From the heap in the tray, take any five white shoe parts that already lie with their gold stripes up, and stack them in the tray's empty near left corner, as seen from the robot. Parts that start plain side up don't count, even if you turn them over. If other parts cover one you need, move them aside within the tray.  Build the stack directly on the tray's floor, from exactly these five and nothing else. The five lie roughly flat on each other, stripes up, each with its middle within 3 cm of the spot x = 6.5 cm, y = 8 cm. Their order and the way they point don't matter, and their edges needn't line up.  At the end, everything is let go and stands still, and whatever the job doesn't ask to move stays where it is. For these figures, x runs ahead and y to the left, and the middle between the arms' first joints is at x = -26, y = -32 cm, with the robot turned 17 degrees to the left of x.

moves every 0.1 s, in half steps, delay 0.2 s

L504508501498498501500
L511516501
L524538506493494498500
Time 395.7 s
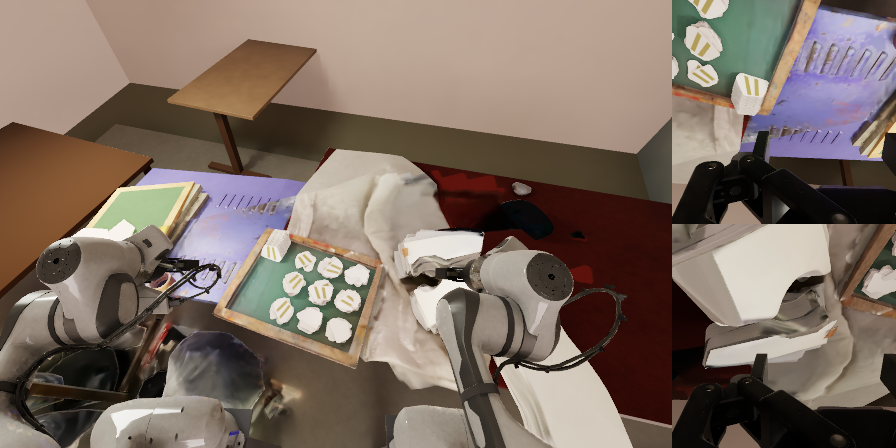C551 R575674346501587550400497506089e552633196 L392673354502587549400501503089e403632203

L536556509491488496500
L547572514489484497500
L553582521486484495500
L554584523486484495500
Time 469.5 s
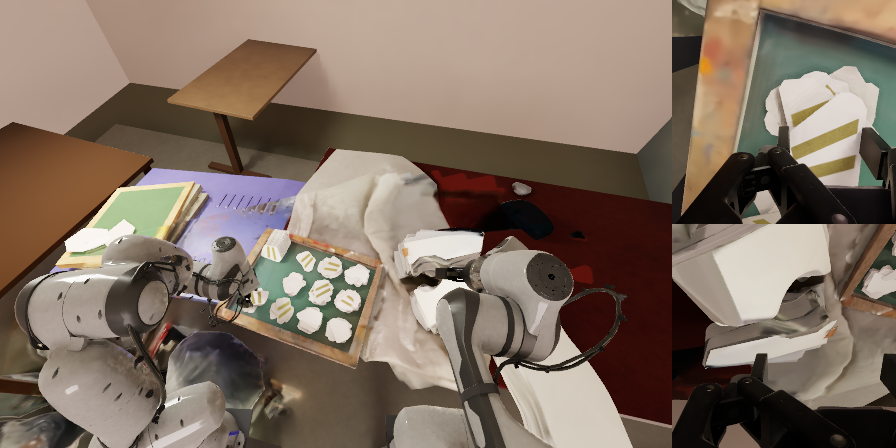C551 R575674346501587550400497506089e552633196 L416766373502600498511501599060e398613301

L486516504
L489516505
L491512506
L493506506
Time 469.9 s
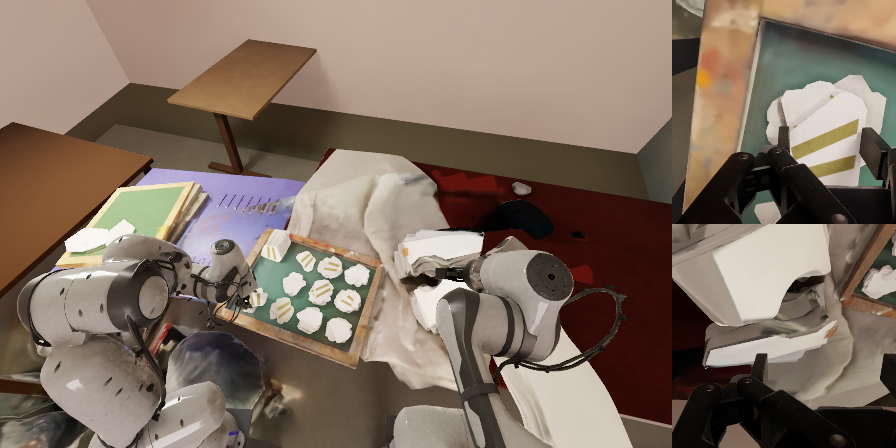C551 R575674346501587550400497506089e552633196 L414769373502600498512501599060e397615303

L494502508504496505490
L494500508502496506490
L494500508502496506490
L494500508502496506490
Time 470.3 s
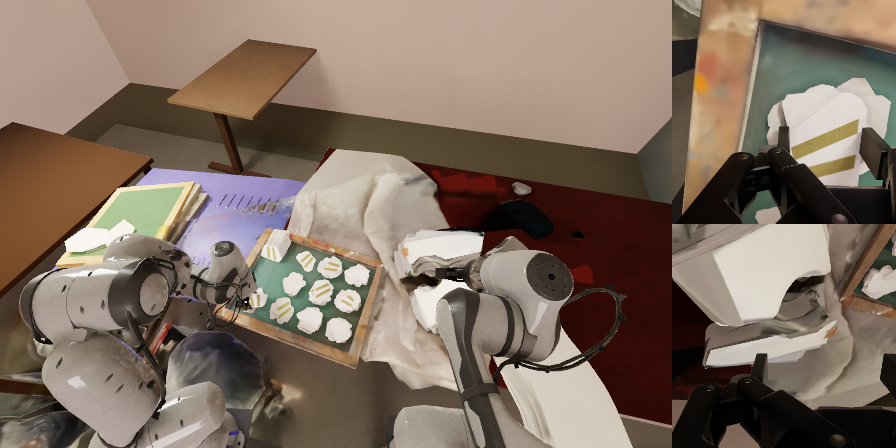C551 R575674346501587550400497506089e552633196 L414770373502600499513501599060e396615305

L493500506
L493498506
L493498506
L493498506
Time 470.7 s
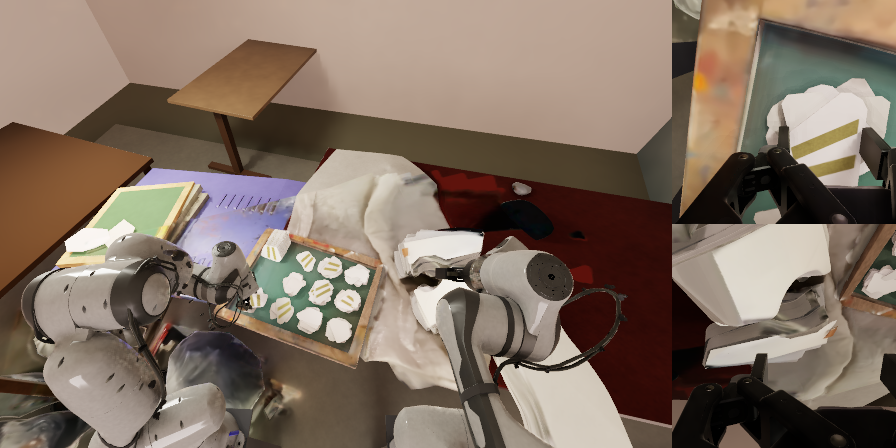C551 R575674346501587550400497506089e552633196 L414771373501600499512501599060e397615305

L493498506501498502518
L493496506501498502518
L493494506501498502517
L496492507501498502510
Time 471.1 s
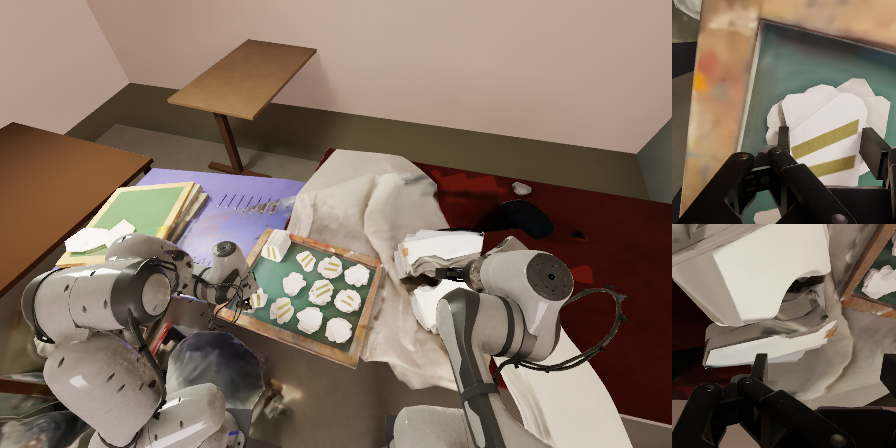C551 R575674346501587550400497506089e552633196 L414771373501600499512501599064e397615305

L499484504
L501478502
L502458499
L501440496
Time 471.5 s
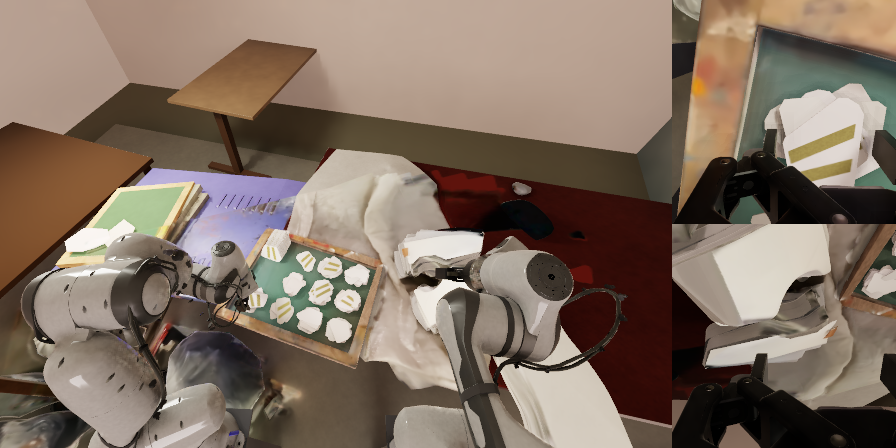C551 R575674346501587550400497506089e552633196 L413770373500600499511501599077e397615304

L500410492
L496388485
L490378478
L488378472497506503500
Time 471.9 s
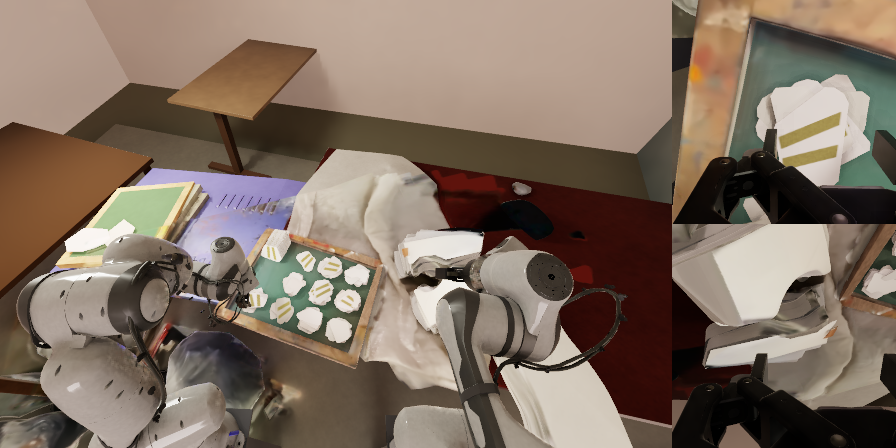C551 R575674346501587550400497506089e552633196 L415765375501600501509499600077e399613300

L487400468497506503500
L489424466497506503500
L491454465497504503500
L494476469494504502500
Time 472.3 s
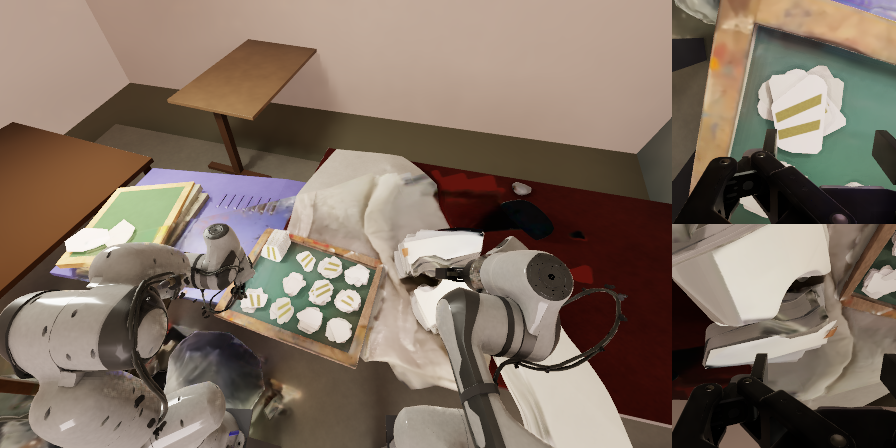C551 R575674346501587550400497506089e552633196 L414750376501600502509498600077e404608288

L496488470494504500500
L499494473493504498500
L500494475493504498500
L498494478494504500500
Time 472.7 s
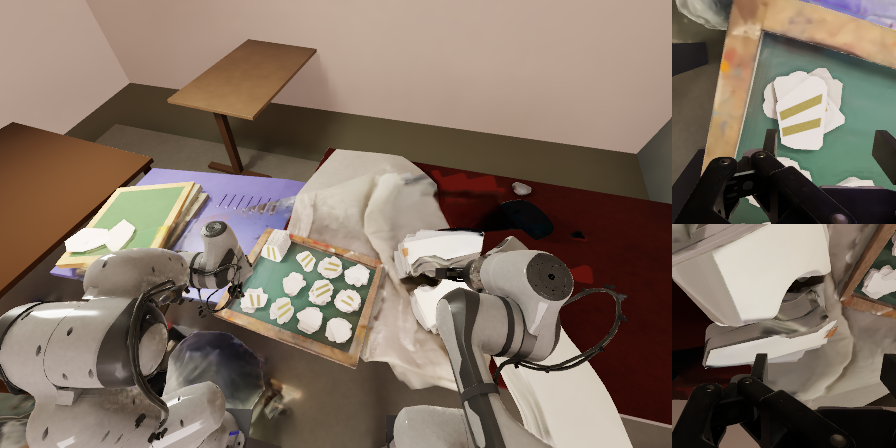C551 R575674346501587550400497506089e552633196 L413746375499600502509498600077e407607283

L497492482
L496492486
L498494492
L499496496
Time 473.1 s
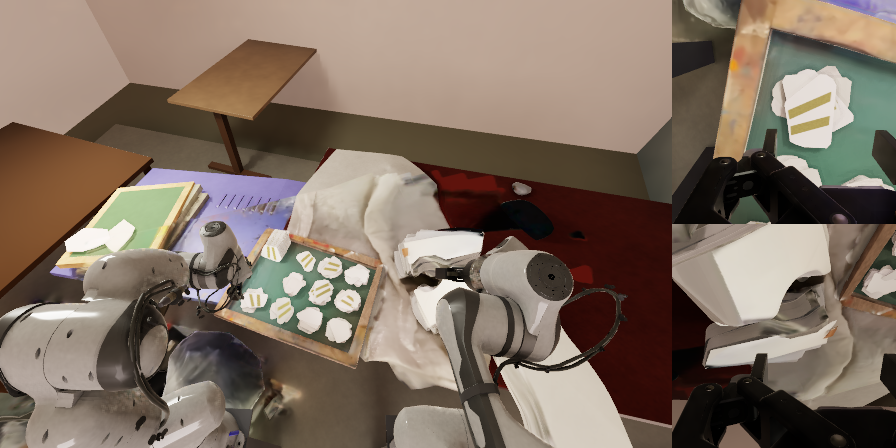C551 R575674346501587550400497506089e552633196 L413746373500600499511501599077e407606282

hold
hold
hold
hold
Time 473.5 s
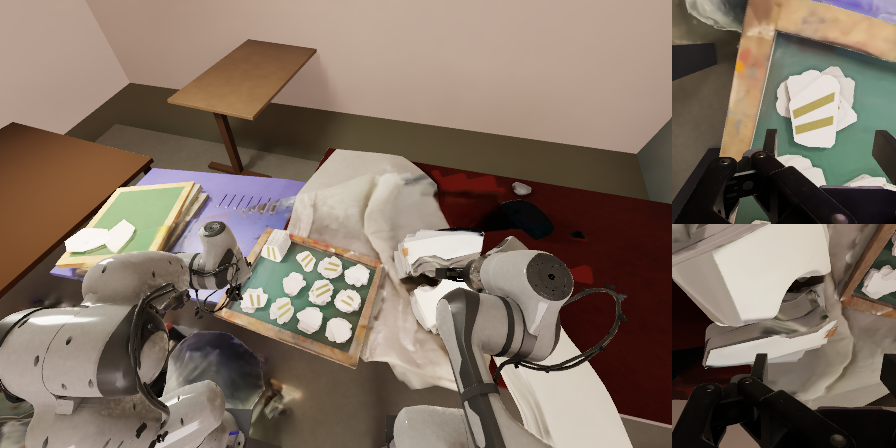C551 R575674346501587550400497506089e552633196 L413745372499600499511501599077e408606281

hold
hold
hold
hold
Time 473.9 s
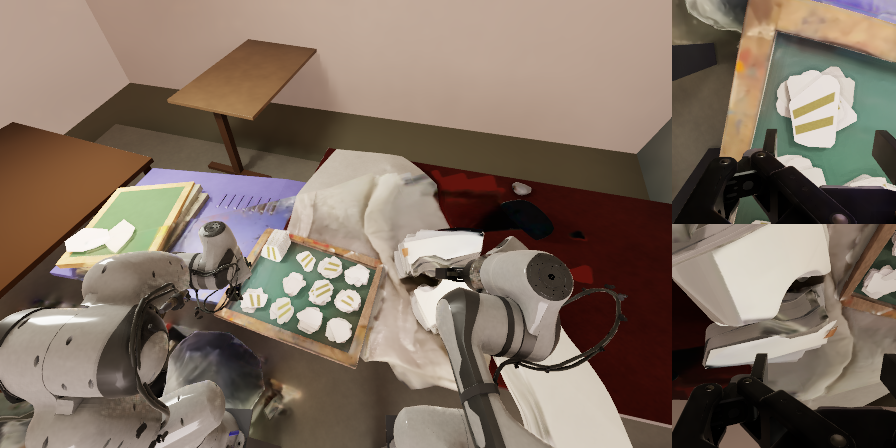C551 R575674346501587550400497506089e552633196 L413745372499600499511501599077e408606280

hold
hold
hold
hold
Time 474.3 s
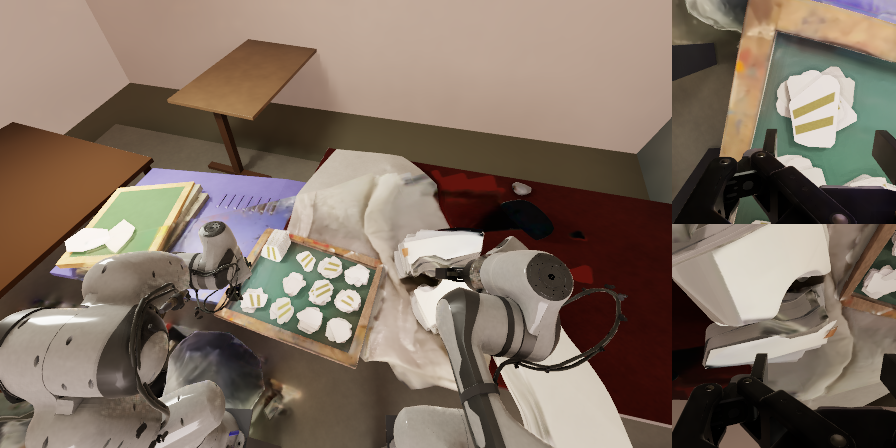C551 R575674346501587550400497506089e552633196 L413745372499600499511501599077e408606281

hold
hold
hold
hold
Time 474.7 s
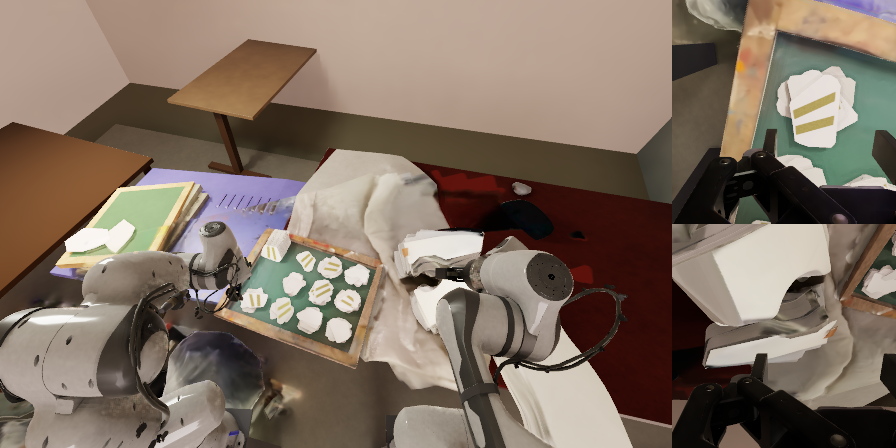C551 R575674346501587550400497506089e552633196 L413745372499600499511501599077e408606281

done
